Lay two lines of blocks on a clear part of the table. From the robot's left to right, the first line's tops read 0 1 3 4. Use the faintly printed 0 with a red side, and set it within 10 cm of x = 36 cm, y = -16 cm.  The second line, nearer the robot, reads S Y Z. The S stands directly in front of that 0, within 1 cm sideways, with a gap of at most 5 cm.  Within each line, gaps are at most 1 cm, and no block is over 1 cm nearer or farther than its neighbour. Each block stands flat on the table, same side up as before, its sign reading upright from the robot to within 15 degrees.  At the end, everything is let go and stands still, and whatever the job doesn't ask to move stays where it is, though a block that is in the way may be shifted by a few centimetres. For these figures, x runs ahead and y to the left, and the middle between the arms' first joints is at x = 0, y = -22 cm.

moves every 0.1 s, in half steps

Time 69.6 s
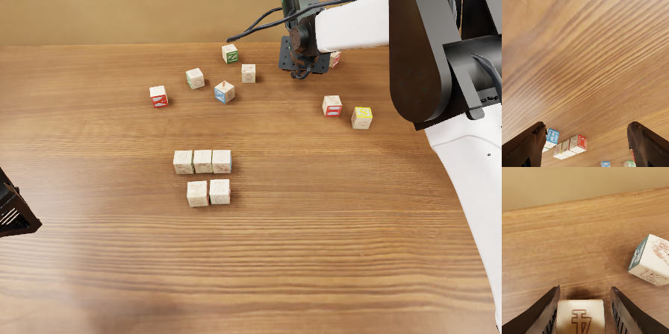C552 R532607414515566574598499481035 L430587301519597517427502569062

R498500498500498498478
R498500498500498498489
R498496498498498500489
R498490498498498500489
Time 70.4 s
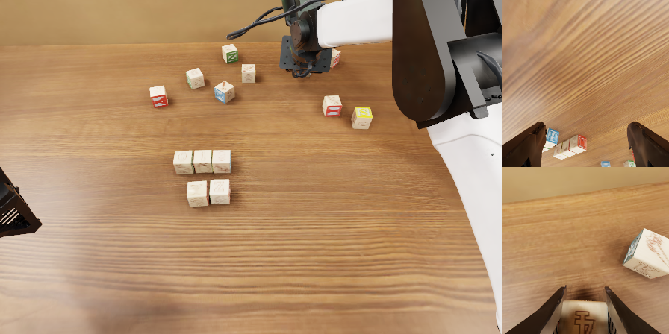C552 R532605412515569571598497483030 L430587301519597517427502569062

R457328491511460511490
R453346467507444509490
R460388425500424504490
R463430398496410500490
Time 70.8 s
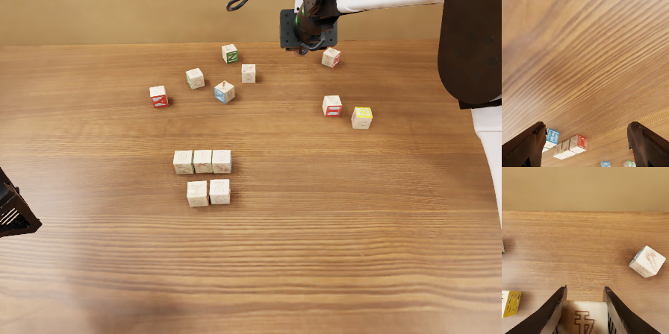C552 R526590403494571570600499509030 L430587301519597517427502569062

R458452379498402500490
R453452374502396500490
R443442369511394507490
R437436369519392512490
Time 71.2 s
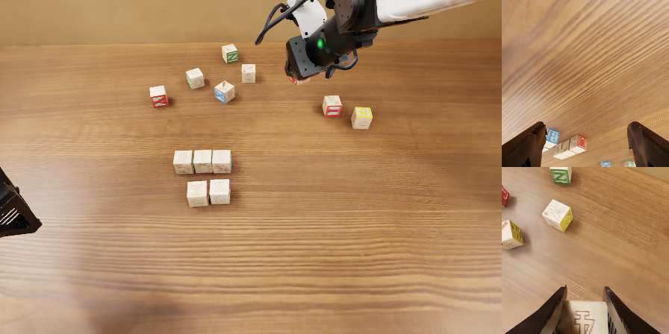C552 R521592381464576554584501554030 L430587301519597517427502569062

R442442367524396519490
R445450370528400523490
R454462383528412525490
R461470395528424525490
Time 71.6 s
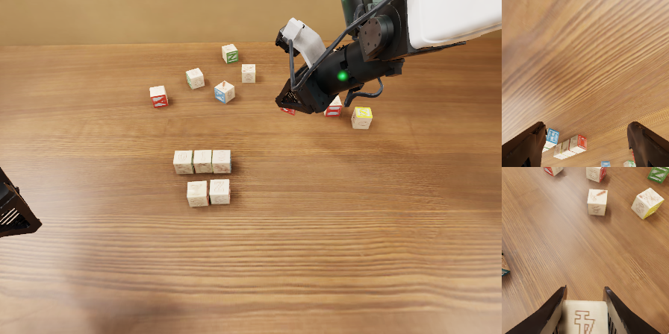C552 R514592360437569536552503585029 L430587301519597517427502569062

R474472427524448523490
R483472452518466518490
R481512472509478513490
R474556477499484508490
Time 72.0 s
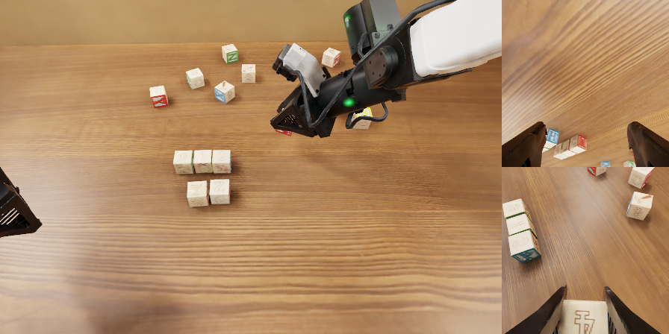C552 R512596352428564529537500593029 L430587301519597517427502569062

R485568488496492502490
R501572492492500495490
R500536498
R496512504
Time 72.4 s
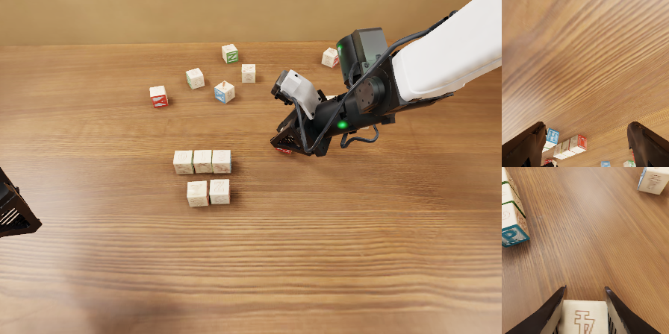C552 R512606351430566527538502593029 L430587301519597517427502569062

R494504501
R492502497
R492500497
R492498499
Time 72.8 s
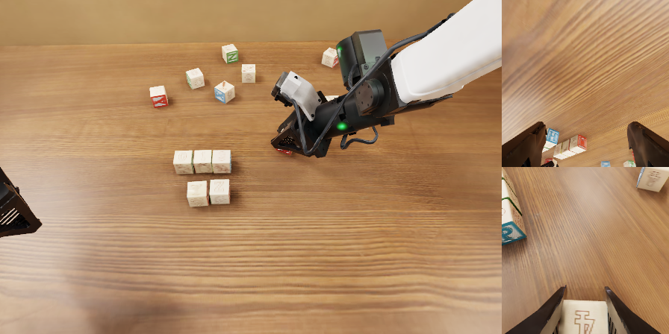C552 R513607351431567528538501592029 L430587301519597517427502569062

R492498499
R492498499
R492496499
R492494499
R492494499
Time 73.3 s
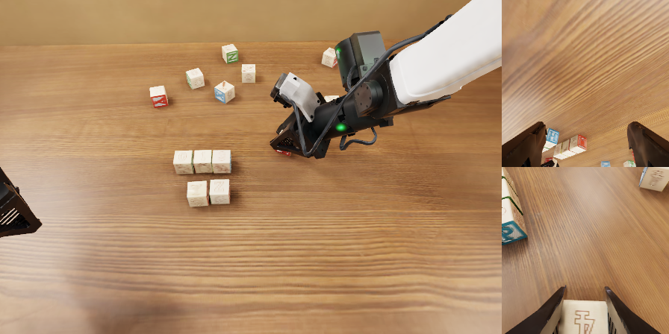C552 R512607351430566527537501593029 L430587301519597517427502569062

R494494501
R498496502
R498496502
R500496504
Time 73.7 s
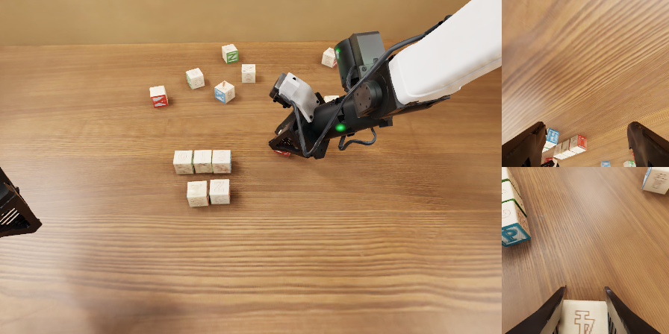C552 R511607351429566526537502593029 L430587301519597517427502569062

R500496504
R500496504
R500496504
R500496504
R500496504
R500496504
R500496504
R500496504
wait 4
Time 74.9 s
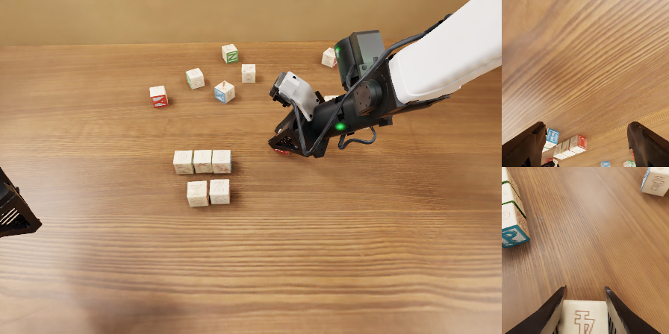C552 R511607351429565527536502593029 L430587301519597517427502569062

R502502500500500498533
R502504500500500498533
R500498502500500500519
R500494502
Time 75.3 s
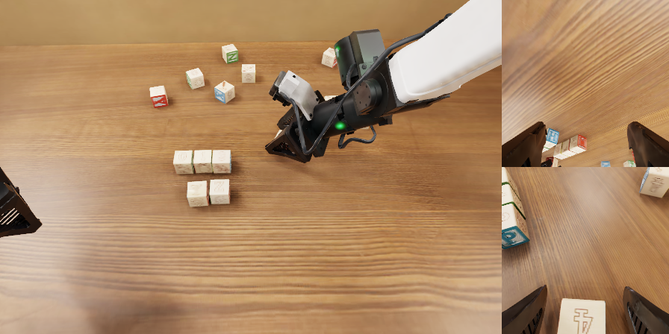C552 R511606352429565527536501593061 L430587301519597517427502569062

R499456508506500501500
R499420514510500501500
R498384518510504503500
R497354526512508503500
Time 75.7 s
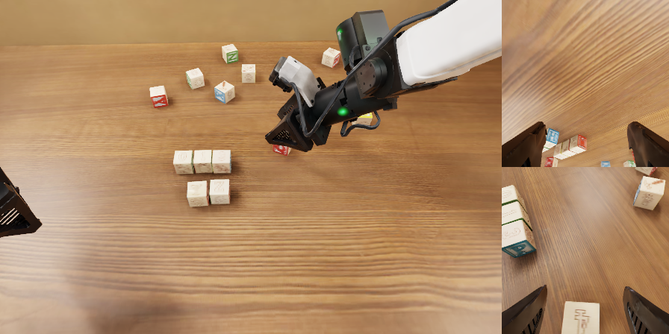C552 R511597353429565527537502593061 L430587301519597517427502569062

R504378521494524501500
R511414511474540497500
R518484502445560488500
R522530500425574482500
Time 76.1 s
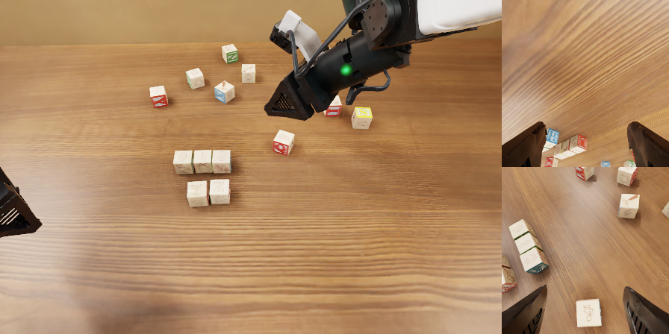C552 R511587353436572526552516584061 L430587301519597517427502569062

R524530505424584480500
R525528507428590476500
R526518505436594473500
R525510507443596470500
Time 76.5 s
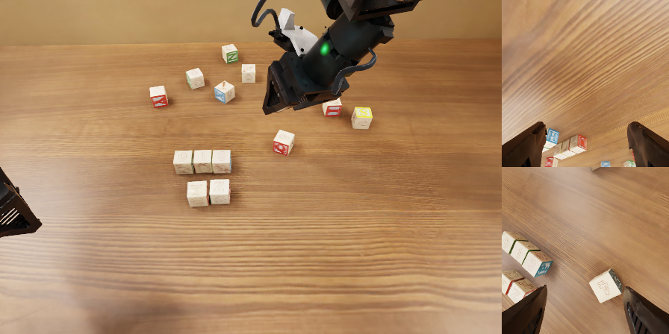C552 R513589351455588516582534547061 L430587301519597517427502569062

R527508507449596465500
R529512507456596461500
R527512507464594458500
R527512507470594457500
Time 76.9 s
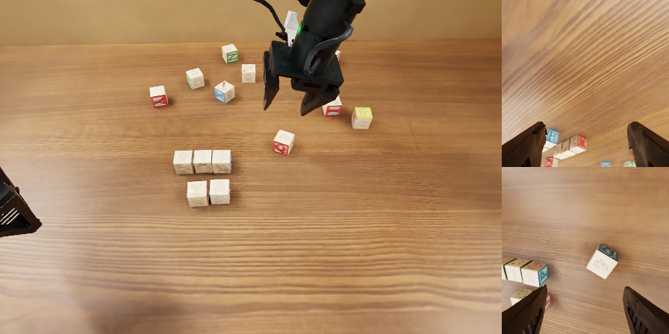C552 R514589350477597505597523500061 L430587301519597517427502569062

R525514507478582457500
R521516506486570460500
R520518504491550467500
R516518502497532476500
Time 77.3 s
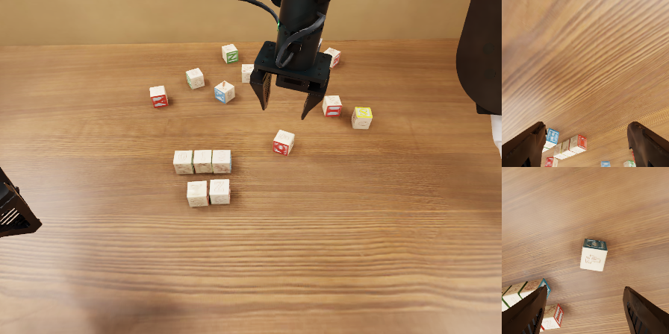C552 R515590350494600500595506470061 L430587301519597517427502569062

R516538500498518484500
R516560498495510487500
R517560494495506487500
R522560486491504487500
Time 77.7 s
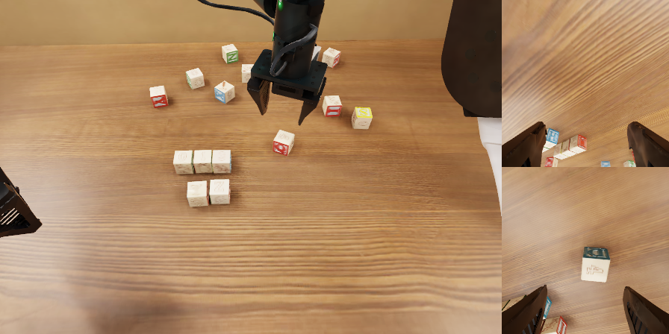C552 R514595351496600500594504465061 L430587301519597517427502569062

R522542486493502487500
R519528490495502489500
R519524490497502490500
R519524490497502490500
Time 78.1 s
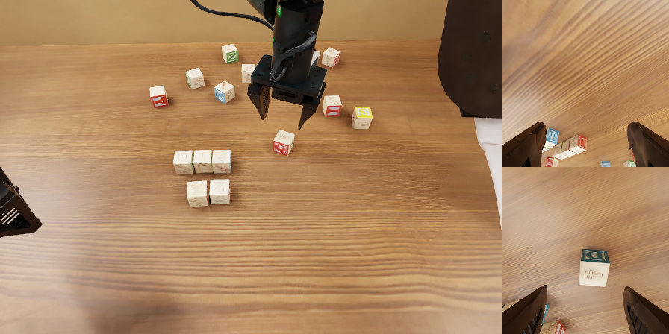C552 R515596351496600500594504465061 L430587301519597517427502569062

R519524490495502489500
R519520490495502489500
R515516492497502492500
R513514491497502494500
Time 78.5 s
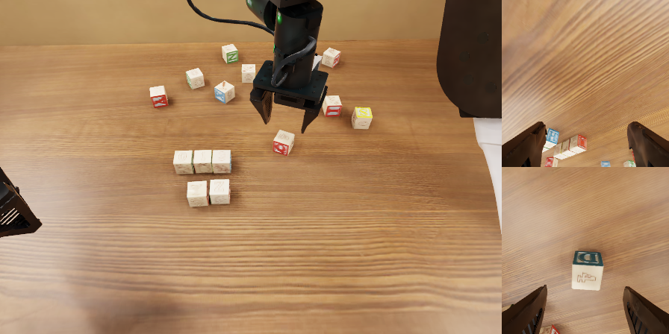C552 R516598350499600499594500465061 L430587301519597517427502569062

R507508495
hold
hold
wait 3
R494510495500510500500
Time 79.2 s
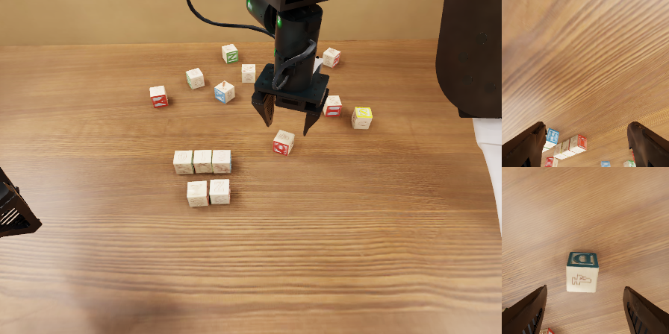C552 R517599350501600498593499464061 L430587301519597517427502569062

R489520491500518500500
R487536491500516500500
R489548493500510500500
R494546495
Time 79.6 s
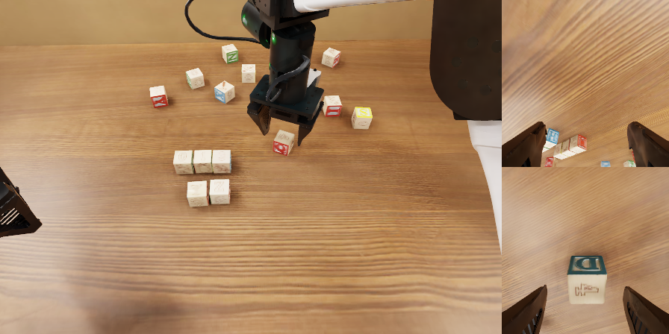C552 R515605348501600498591499458061 L430587301519597517427502569062

R500538496
R498520500
R498506502
hold
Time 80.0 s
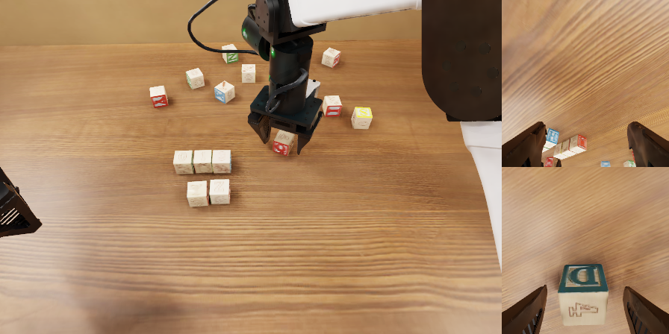C552 R516609348501600497590498457061 L430587301519597517427502569062

hold
hold
hold
hold
hold
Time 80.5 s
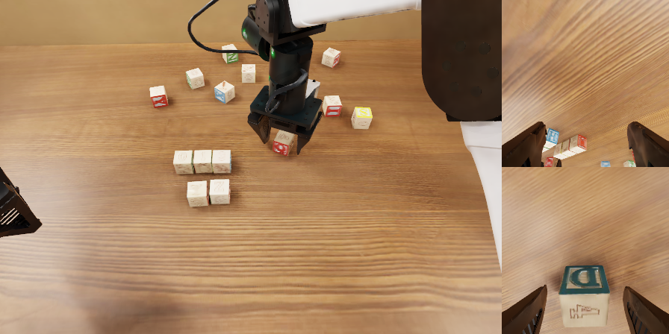C552 R515609348501600498590498457061 L430587301519597517427502569062

R498498500500498500460
R498498500500498500460
R498500500500500500477
R500500500500500500489
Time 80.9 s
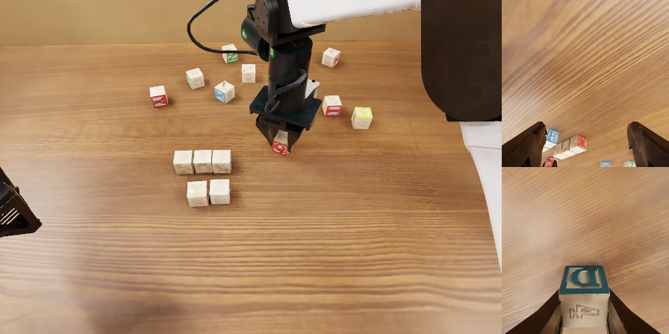C552 R515609348501600498590498457029 L430587301519597517427502569062

R500494502502500500489
R500490502502500500489
R495456512508496503490
R490422521511494507490
R486386521515478508490
R482354522519460510490
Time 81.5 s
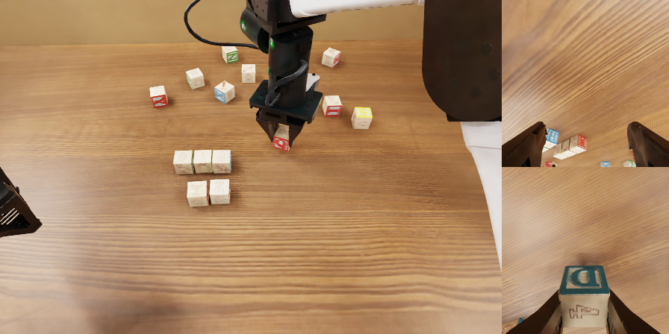C552 R515604348502600496592497461029 L430587301519597517427502569062

R479352512519434508490
R473360505519412508490
R477414488512396505490
R485462474502386500490
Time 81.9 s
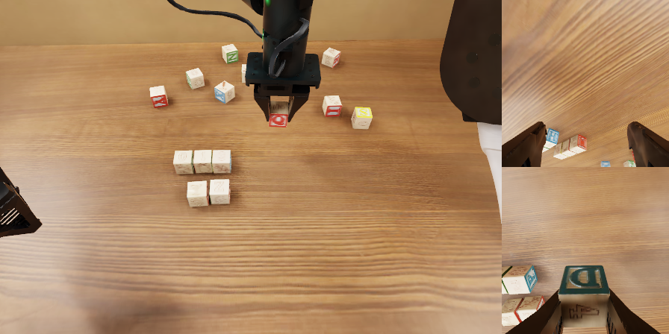C552 R512590346500600500600500500029 L430587301519597517427502569062

R480478484506384501490
R472480495512382503490
R473500493506382503490
R475520487498382498490
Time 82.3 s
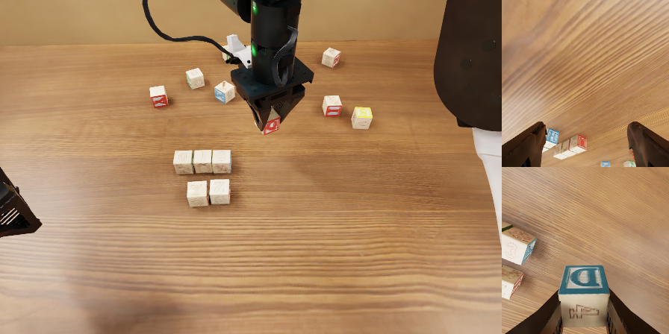C552 R508592344500600500584500554029 L430587301519597517427502569062

R478516482496382496490
R478514484496380498490
R477510486498382500490
R477508486498384500490
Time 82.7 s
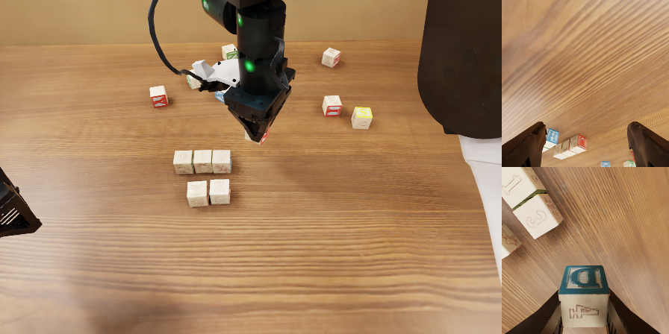C552 R505594341502600499542500591029 L430587301519597517427502569062

R477512488500398500490
R477518488500410502490
R485520490498436500490
R493520489496458500490
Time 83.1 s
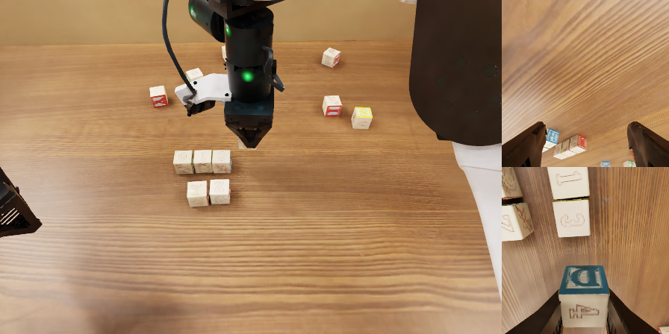C552 R501596340502600500503500600029 L430587301519597517427502569062

R496528496498478500490
R498536498498490500490
R498540496496494500490
R498540496496496500490
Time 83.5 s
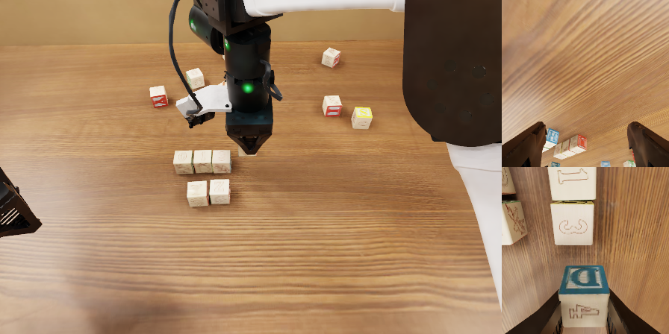C552 R501601340502600501498499600029 L430587301519597517427502569062

R498532496
R498524496
R498516496
R498510496
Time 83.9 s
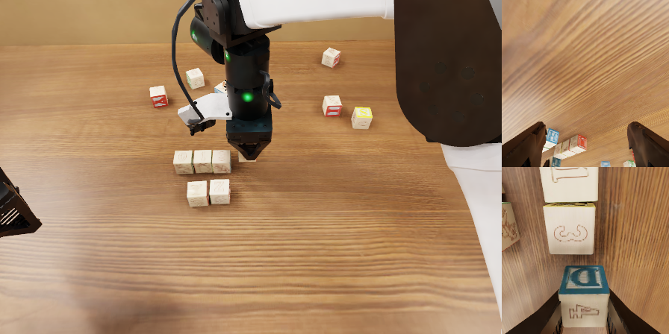C552 R501604340502600500498500600029 L430587301519597517427502569062

R498508496
R498506496
R498506496
R498506496
R498506496
R498504496
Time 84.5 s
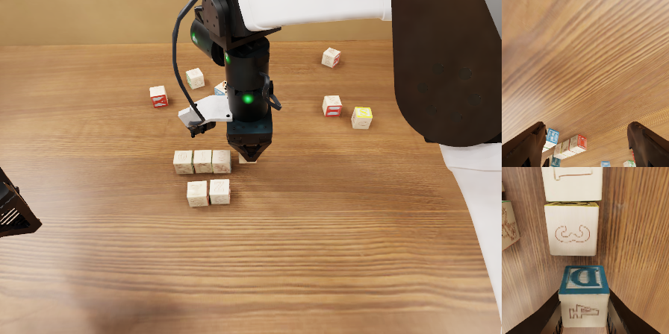C552 R501605340502600500497500600029 L430587301519597517427502569062

hold
hold
hold
R492506497
R486512495
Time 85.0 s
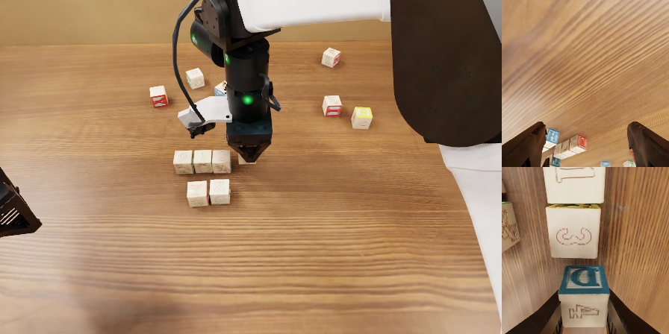C552 R500605340502600500496500600029 L430587301519597517427502569062

R483516492
R483518490
R489512493
R492508495
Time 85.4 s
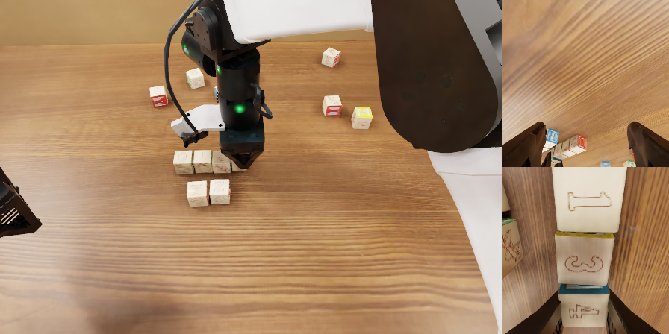C552 R498608339502600499494501600029 L430587301519597517427502569062

R496504498
hold
hold
hold
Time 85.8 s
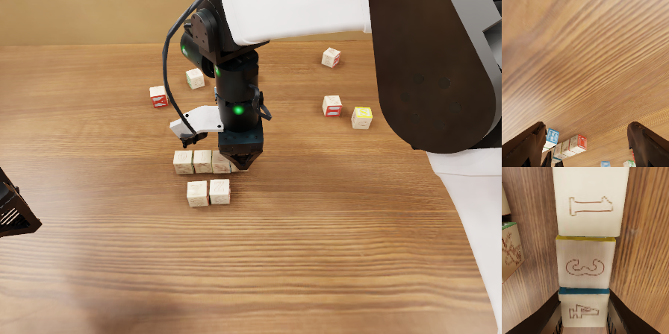C552 R497608338502600499494501600029 L430587301519597517427502569062

R500504500500504500533
R500506500500504500533
R500500500500502500520
R500494502
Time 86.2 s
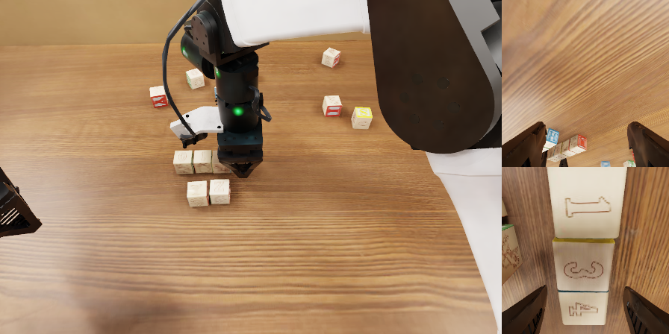C552 R497608338502600499496501600061 L430587301519597517427502569062

R495456508504500502500
R491420513507500507500
R499378526511502509500
R510346539517504514500
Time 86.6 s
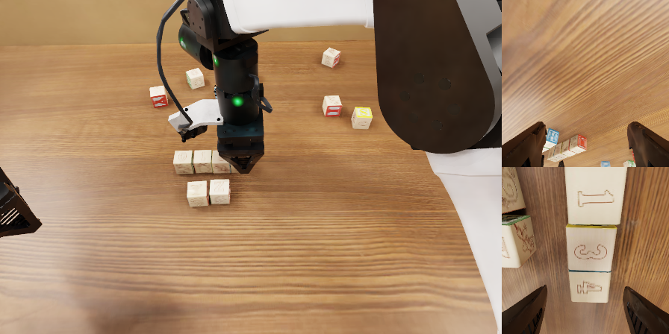C552 R498603337504600497496504600061 L430587301519597517427502569062

R543368535510506515500
R573398532504506515500
R607432556506506517500
R621456571510504521500
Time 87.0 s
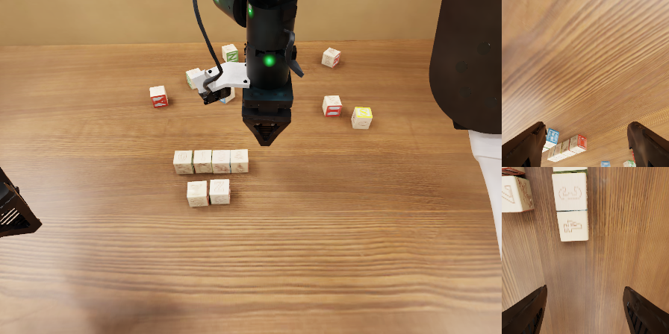C552 R509592343498600497502503600061 L430587301519597517427502569062

R639464575510504517500
R649460572510504515500
R653466572509504511500
R653476572505504511500
